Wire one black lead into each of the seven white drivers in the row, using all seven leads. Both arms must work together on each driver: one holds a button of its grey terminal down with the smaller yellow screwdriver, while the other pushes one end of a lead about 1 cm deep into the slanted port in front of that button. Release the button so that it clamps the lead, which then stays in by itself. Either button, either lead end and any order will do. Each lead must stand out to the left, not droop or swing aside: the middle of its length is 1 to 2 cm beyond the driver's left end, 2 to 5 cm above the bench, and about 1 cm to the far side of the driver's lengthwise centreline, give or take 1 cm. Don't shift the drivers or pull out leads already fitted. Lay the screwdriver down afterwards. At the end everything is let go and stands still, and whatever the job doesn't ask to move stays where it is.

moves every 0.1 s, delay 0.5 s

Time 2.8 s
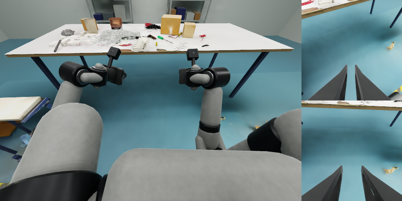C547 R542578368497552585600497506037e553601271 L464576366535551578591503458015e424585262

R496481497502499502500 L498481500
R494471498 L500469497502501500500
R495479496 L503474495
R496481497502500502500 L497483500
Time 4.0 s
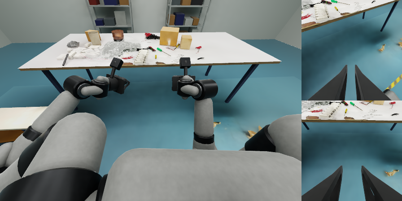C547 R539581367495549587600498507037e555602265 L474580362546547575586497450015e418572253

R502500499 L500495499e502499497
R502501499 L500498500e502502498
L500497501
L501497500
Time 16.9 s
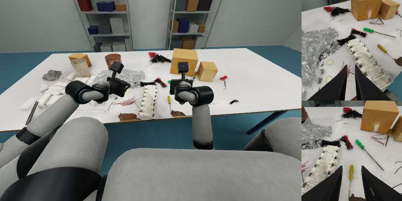C547 R533584368494547588600500507037e552603262 L470583363545548576586500449015e412568253

R500502500497499500500
R500505501495499499500
R500511503490497498500
R497512505486495498500
R498513506484495498500e497488527
R496513505484495499500e505481519
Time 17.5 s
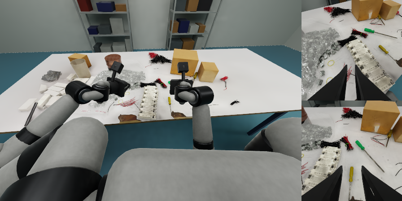C547 R533584367494547588600500507037e552602262 L470583363545548576586500449015e412568253

R500515506487495498500
R500505502489497497500 L501497499
R502502502487498496500 L499496500
R500508504487496497500 L500498500
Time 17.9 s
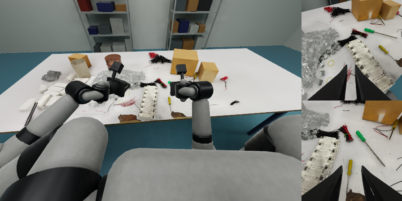C547 R532592368490564576599500513037e551599268 L470583363545548576586500449015e412567252

R502503503488498497500
R502500502488498497500
R500505503485496498500 L501502499
R502510505482495497500 L501503499
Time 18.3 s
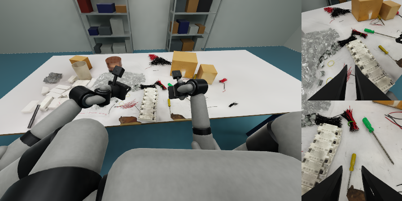C547 R534611369488575565599501517037e555605271 L473594363546547575586500448015e414575251

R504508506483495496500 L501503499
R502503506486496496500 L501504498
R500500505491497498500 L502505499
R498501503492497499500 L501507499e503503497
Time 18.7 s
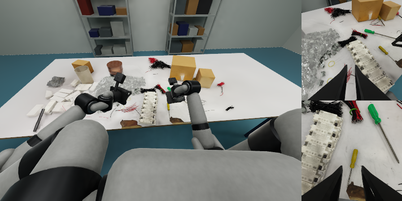C546 R530626369486586549597503523037e557602276 L470603362544548576586500450015e414577249

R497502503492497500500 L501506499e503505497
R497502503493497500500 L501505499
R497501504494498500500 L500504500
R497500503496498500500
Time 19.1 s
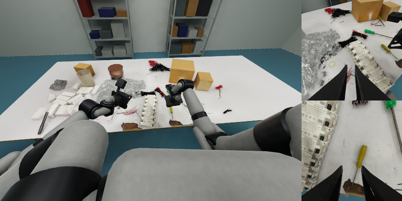C547 R534644368490596526597503526037e560596285 L471613361545548575586500448015e414581247

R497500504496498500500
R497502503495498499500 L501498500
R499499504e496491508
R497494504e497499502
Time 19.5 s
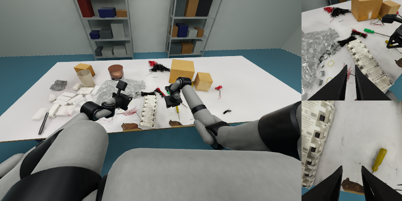C547 R534648369490598516596505528037e560591290 L471616360545548575586500448015e415583247

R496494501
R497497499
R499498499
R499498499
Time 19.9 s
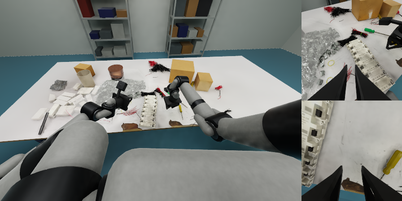C547 R534650369491599509595506529037e560585295 L471616360545548575586500448015e415583247

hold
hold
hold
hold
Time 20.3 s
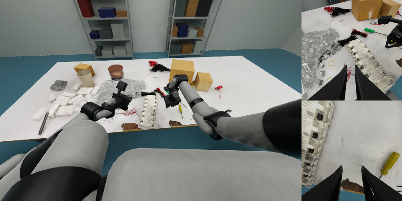C547 R533649370491599510595506530037e559585296 L471616361545548575586500448015e415583247

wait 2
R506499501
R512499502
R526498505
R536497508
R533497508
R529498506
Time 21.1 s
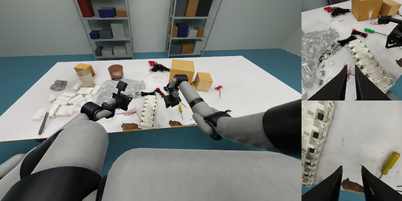C547 R533649370490599509595506530037e560585296 L471616361545548575586500448015e415583247

R523498504
R520497505
R519497505e515483504
R515498504e514483504
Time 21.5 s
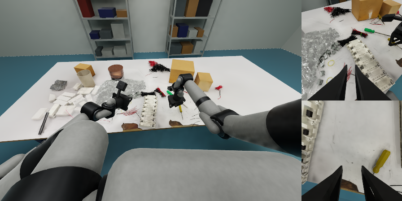C547 R543649371490599509595507530037e566582296 L471616361545548575586500448015e415583247

R517496505
R515496506
R512498504501499499500
R510498503
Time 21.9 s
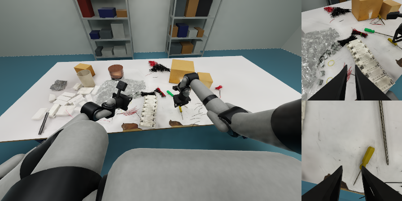C547 R549649371488599508595509530037e571579296 L471616361545548575586500448015e415583247

R512497504
R511497504
R506498502e504489502
R504498502e503490502
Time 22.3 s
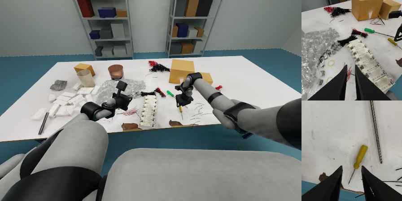C547 R553650372488599508595509531037e575575297 L471616361545548575586500448015e415583247

R506496504
R507496505502500498500
R506498503
R503498502
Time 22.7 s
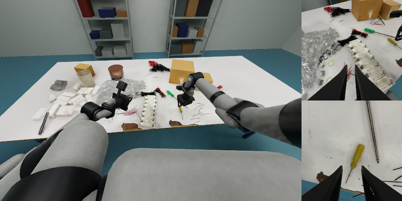C547 R555649372488599508595509531037e576573298 L471616361545548575586500448015e415583247

R501498501
R500498501
R500498501
hold
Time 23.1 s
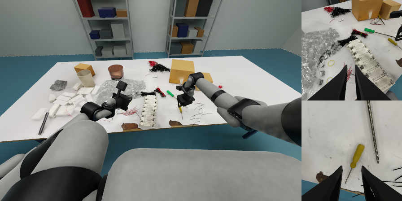C547 R555650372488599508595509531037e577572298 L471616361545548575586500448015e415583247

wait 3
R501508501498500499500
R501515501496500498500
R498513500495499499500
R491508502497498501500
R492505504
R495506501498500501500
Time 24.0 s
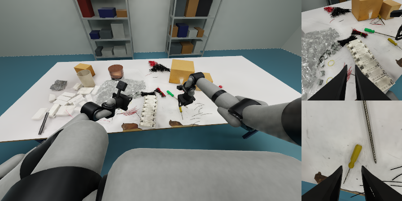C547 R557650373490599509595507531037e576571299 L471616361545548575586500448015e415583247

R496506500e476487509
R494504501498500501500e478491507
R492503502
R492505499
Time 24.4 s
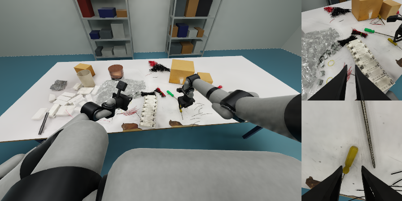C547 R558656373493600504595506532037e568566303 L471616361545548575586500448015e415583247

R492509494498499502500
R495507495498500501463
R495502498499500502463
R493500498499500502478
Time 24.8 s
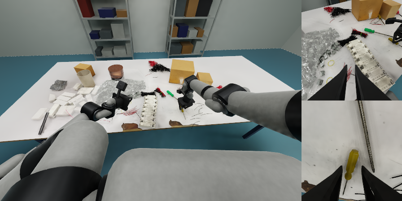C547 R560658374494600503595505531037e562563306 L471616361545548575586500448015e415583247

R495500497499500502484
R497500497499500501484
R498501497499500501484
hold
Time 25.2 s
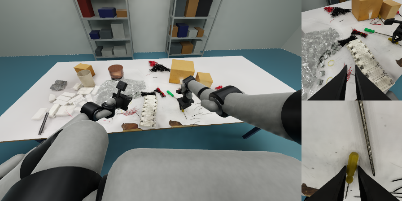C547 R559660375495600502595504531017e560565306 L471616361545548575586500448015e415583247

R499500498
R499500498
hold
hold
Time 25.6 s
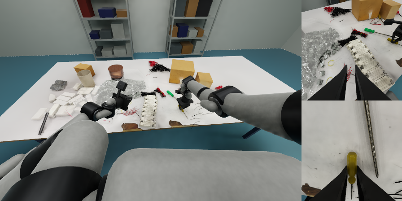C547 R558660374493600502595506532017e560565306 L471616361545548575586500448015e415583247

R499492499501500501490
R499484498502500501490
R511472502507502501490
R519475506508502499490
R522472501509501500490
R517478498507501500490
R521479494509500502490 L499501494501503499500e493489497
R530479491513499503490 L498503489501506499500e490484493
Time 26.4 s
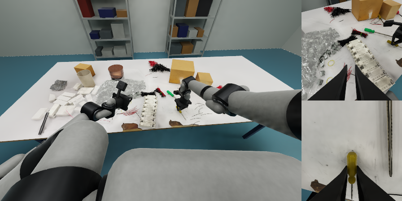C547 R553657372488599503594510533017e567563304 L471616360545548575586500448015e415583247

R528484491510500502490 L498505489499504501500
R532487491510501501490 L498508481499507500500
R526483491513499504490 L497510470499512500500
R522484491510499504490 L499513469498512500500
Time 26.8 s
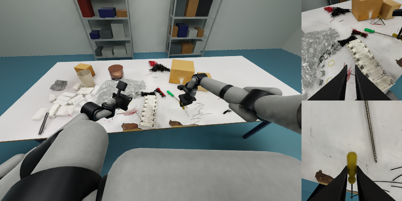C547 R557646372484598515594510534017e585561296 L472616360547546575585499447015e414582246

R529486491509500503490 L502517466497513499500
R525483490512499505490 L500514464499514499500
R522483490511499504490 L498514467499513500500
R527485489510500503490 L496518466498512500500
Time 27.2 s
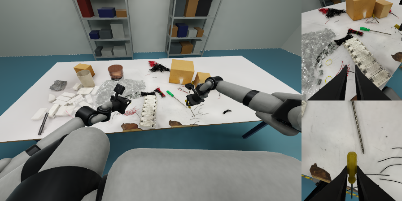C546 R566635369477592531592510539017e602555285 L470614354554546571579502438015e413575240

R524483489511499505490 L494514467500513500500
R522484489510498504490 L494513469500511500500e515512474
R526484488511499504490 L494514468499512500500e518514475
R525480488513498505490 L494511468500513499500
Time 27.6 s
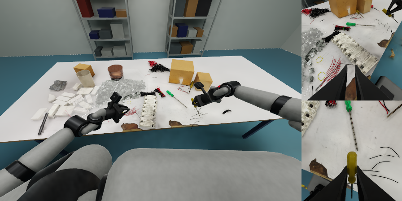C546 R574630366472586543591509541017e612549275 L470619342566546559567500426015e413574231

R524485489510499503490 L493509475500510500500
R526484489511499503490 L494506483500506500500e514510487
R524478488514498506490 L496503487501505500500e514511489
R520485489509499504490 L496501493
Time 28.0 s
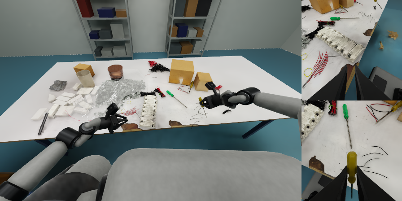C546 R582623361463574557589510545017e618540264 L469625327577547543549500413015e418577221

R523485489509499503490 L498499499
R523478490514498506490
R522485490510500504490 Le513512497
R525486490509500503490 Le516515496
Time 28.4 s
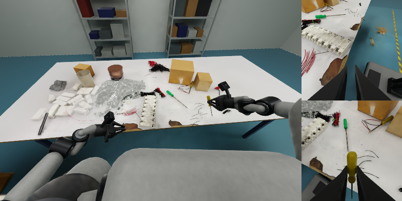C546 R590615357456559568586508550017e621533256 L467629318582547533538500407015e423581215

R522480491512498505490 L499497503
R520484491510499504490 L501496502
R520488491508500503490 L501497501
R514487494507499503490 L501498500e515512498
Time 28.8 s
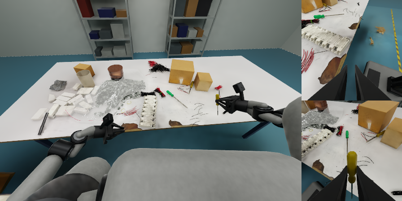C546 R598609353451547574585506552017e621528252 L466629317582547533537500407015e425582213

R514490495506500502490 Le517514498
R512491496506500502490
R509493496504500502490
R507494497503500501490
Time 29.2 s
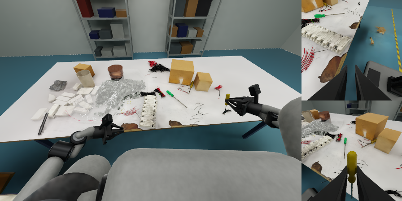C546 R605603349446531579583504555017e621527251 L466629317582546533538500407015e428586212

R506493497504500501490 Le513510500
R508493497504500501490 Le514511500
R508494497503500501490 L501498501
R507494498
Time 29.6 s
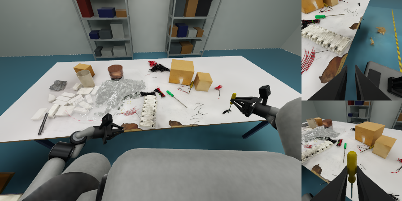C546 R610600347445523580583502556017e621527251 L466629318582546534538500407015e432589211

R504496499
R503497500 Le507505500
R502497500 Le507504500
R502497500
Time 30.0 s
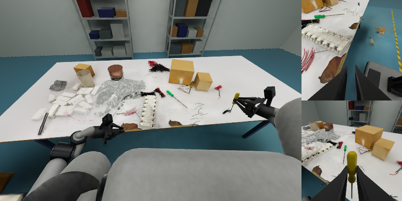C546 R611598346444519580582502557017e621528251 L466629317582546533538500407015e434591211

R502497500
R502497501
R502497501
R502498500
